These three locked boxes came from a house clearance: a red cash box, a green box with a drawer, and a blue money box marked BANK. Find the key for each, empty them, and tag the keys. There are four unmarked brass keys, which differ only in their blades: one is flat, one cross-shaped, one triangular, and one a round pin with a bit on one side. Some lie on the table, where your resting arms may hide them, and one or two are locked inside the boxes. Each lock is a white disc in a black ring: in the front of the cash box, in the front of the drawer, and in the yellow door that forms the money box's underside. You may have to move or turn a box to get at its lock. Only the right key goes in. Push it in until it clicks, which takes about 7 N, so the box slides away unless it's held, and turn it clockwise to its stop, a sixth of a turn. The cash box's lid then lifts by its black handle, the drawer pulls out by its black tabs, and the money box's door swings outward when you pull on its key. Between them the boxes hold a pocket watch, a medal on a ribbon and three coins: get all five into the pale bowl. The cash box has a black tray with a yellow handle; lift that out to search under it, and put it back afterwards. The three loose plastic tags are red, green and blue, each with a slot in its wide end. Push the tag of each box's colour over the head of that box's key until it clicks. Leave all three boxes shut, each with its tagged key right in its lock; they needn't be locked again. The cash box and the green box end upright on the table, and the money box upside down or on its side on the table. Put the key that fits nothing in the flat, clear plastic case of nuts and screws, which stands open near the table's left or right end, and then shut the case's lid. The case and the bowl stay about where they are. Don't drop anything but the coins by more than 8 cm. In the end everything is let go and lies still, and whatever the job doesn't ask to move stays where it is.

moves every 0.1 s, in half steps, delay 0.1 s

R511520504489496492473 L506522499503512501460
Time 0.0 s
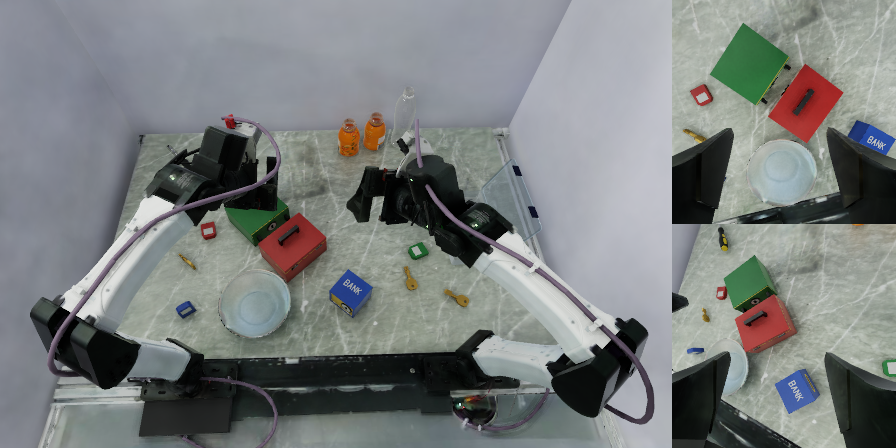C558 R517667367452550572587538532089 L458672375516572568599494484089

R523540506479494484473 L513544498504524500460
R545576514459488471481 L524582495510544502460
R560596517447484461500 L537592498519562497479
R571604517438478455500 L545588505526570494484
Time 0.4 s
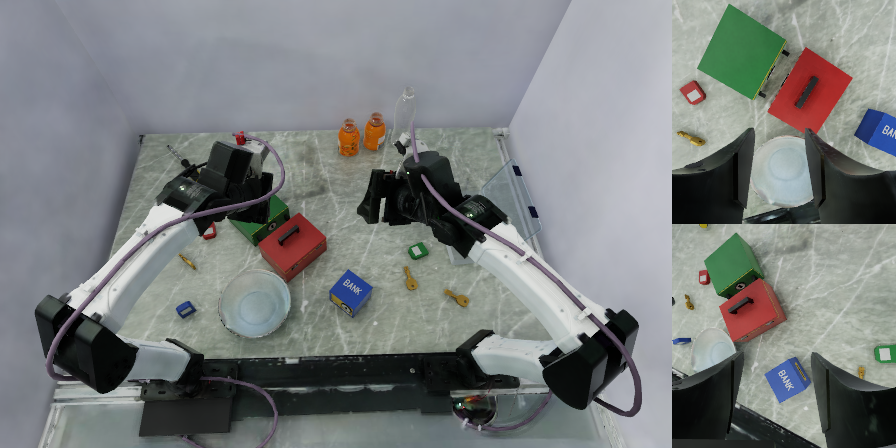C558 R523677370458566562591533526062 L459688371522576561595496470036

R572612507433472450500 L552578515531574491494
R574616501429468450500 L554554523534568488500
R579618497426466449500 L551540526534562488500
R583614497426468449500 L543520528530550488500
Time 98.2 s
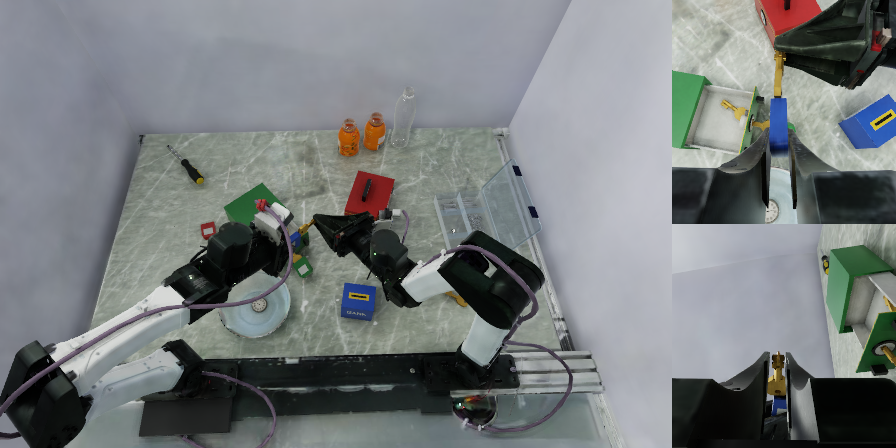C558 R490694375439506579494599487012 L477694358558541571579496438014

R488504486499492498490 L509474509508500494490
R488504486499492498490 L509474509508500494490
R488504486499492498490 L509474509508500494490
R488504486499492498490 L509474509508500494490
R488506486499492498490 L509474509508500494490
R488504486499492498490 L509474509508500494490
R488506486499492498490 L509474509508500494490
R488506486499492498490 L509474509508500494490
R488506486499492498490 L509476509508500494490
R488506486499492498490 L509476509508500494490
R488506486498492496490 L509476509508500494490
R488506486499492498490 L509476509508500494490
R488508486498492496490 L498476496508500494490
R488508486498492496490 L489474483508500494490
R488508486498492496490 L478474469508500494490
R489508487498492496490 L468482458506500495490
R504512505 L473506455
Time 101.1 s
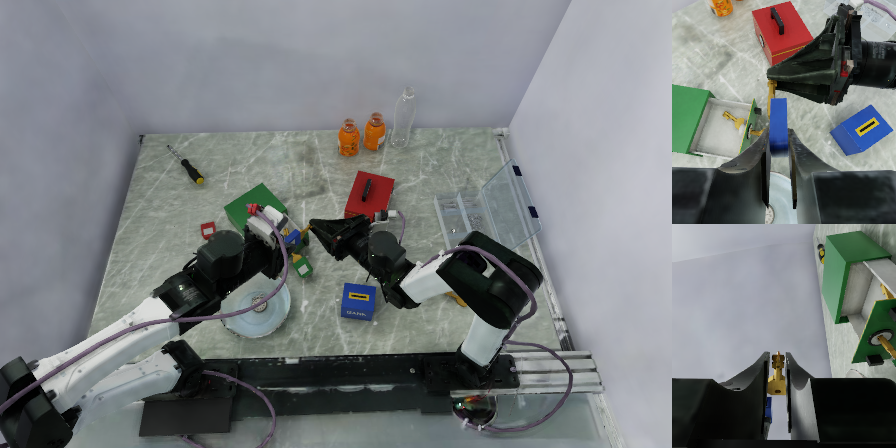C558 R488695372435508576497599486012 L478686355560531574578496438014

R498496496 L485538492488500508490
R498500496 L486542489489500510490
R498500496 L486542489489502510490
R498500496 L486542489489500510490
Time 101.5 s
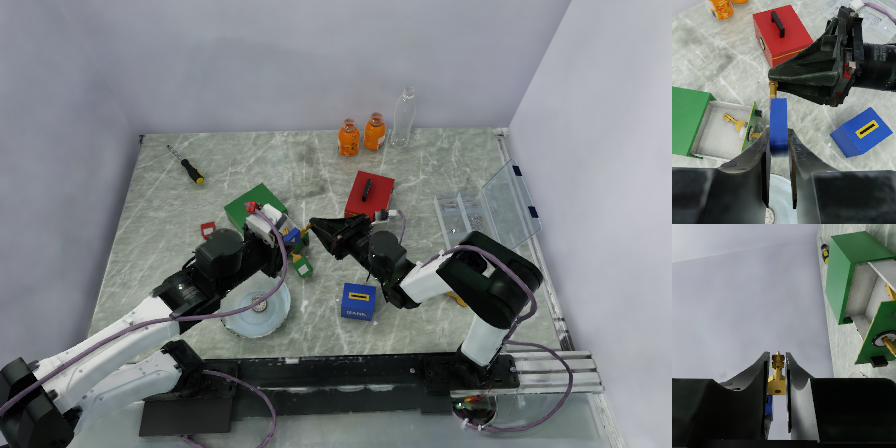C558 R488695372435507576496599487012 L478686355560530574578496438014

R498500496 L488542488489500510490
R498500496 L488542488489500510490
L488540488489500510490
L488538488491500509490
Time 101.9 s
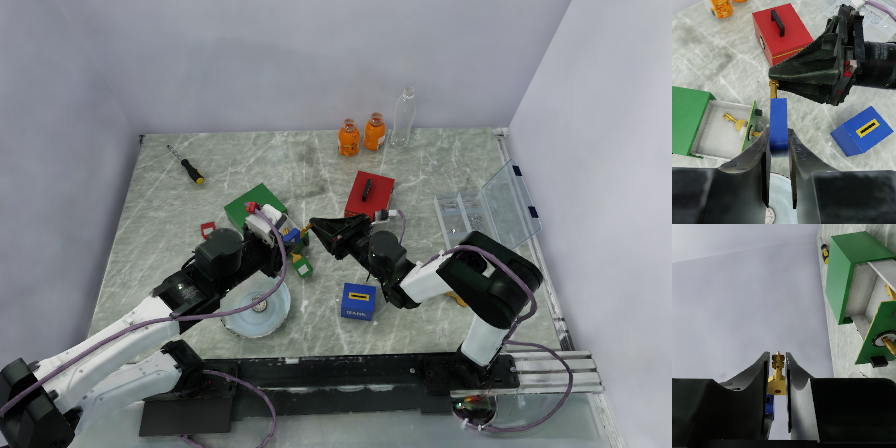C558 R488695372435507576496599487012 L477687355560532573578496438014

L491528491492500506490
L495514494
hold
L500494500
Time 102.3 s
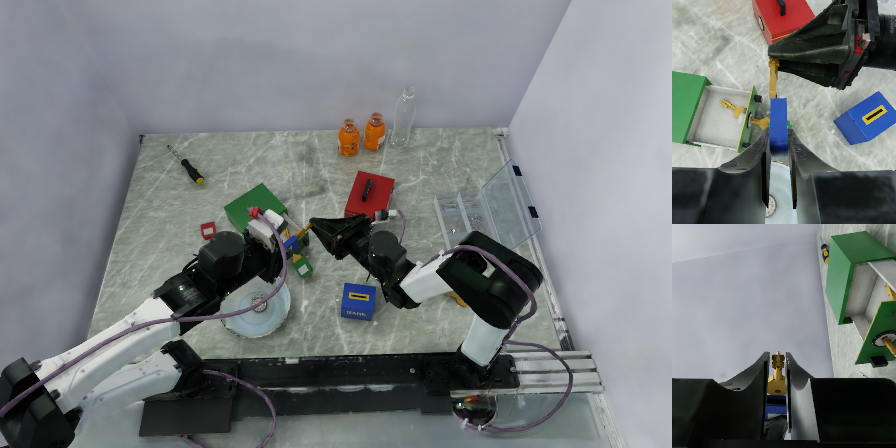C558 R488695372435507576496599487012 L476692354559537572578496438014

L501494502
L501496502
hold
hold
L503496501
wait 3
L504496507504500498490
L506496513507502496490
L505498515507502496490
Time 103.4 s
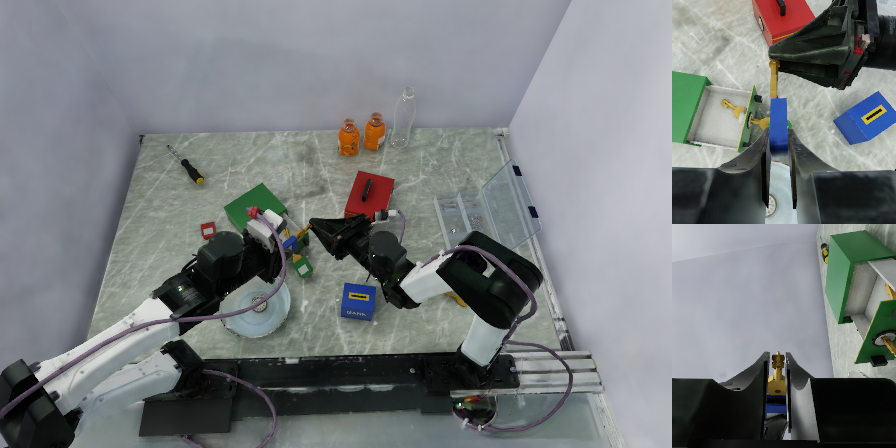C558 R488695372435507576496599487012 L476691354559536572578496438014

L504500513
L505500511
L507500510
L509502513
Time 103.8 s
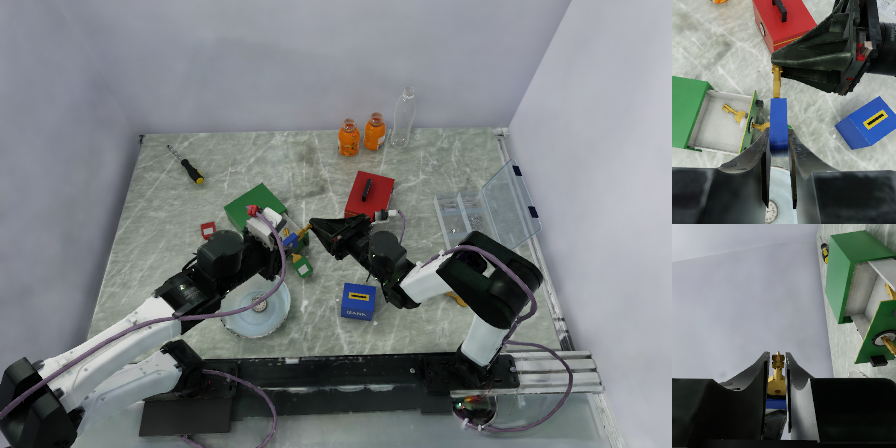C558 R488695372435507576496599487012 L476691355560534572578495437014

L510502515
L511498517
R496494497 L513494518
R494492496 L513492518
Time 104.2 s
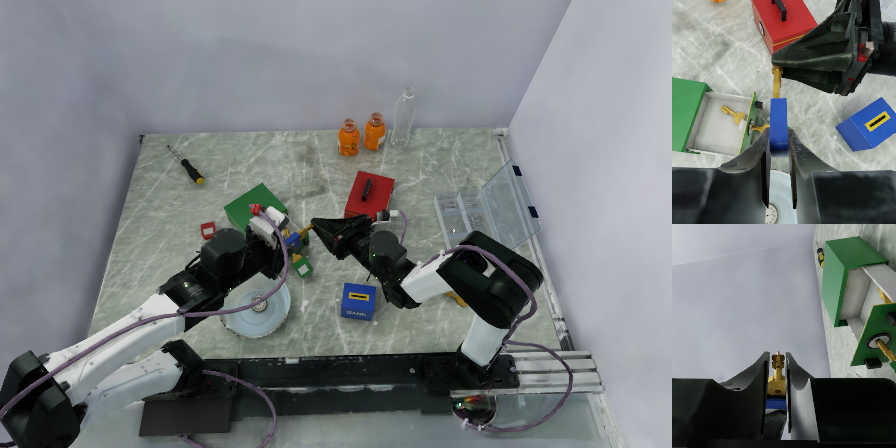C558 R489696373437509577497599486012 L477692357560535572578495437014

R493490495 L514488520
R492488493502496504490 L512486516
R489486492503494505490 L512482514
R488484488503492505490 L510480511
